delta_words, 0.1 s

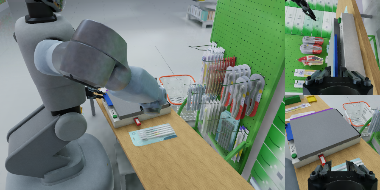R 39 606 809, 2 72 70, 100 0 -3, 37. L -235 713 1093, 96 9 -28, -11 99 -5, 23. Camera 1229, 0 54 84, 100 0 0

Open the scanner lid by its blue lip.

R down 2 near 2 tipaway 0 open 1 L right 1 up 21 away 1 cw 1 tipleft 2 close 8
